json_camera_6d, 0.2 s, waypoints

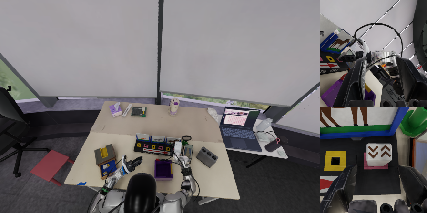R 126 353 1002, 7 5 100, 99 11 -7, 54. L -124 345 826, 84 -53 10, 12 0 -99, 39. Camera 1019, 3 -67 -74
{"right": {"position": [0.126, 0.353, 1.002], "rotation": [0.115, -0.992, 0.040, 0.991, 0.112, -0.070], "gripper": 0.054}, "left": {"position": [-0.124, 0.345, 0.826], "rotation": [-0.529, -0.846, -0.067, 0.118, 0.005, -0.993], "gripper": 0.039}}

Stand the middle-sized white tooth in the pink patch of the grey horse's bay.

{"right": {"position": [0.124, 0.346, 0.973], "rotation": [0.122, -0.992, 0.028, 0.991, 0.120, -0.059], "gripper": 0.055}, "left": {"position": [-0.164, 0.326, 0.802], "rotation": [-0.337, -0.924, -0.180, 0.288, 0.081, -0.954], "gripper": 0.039}}
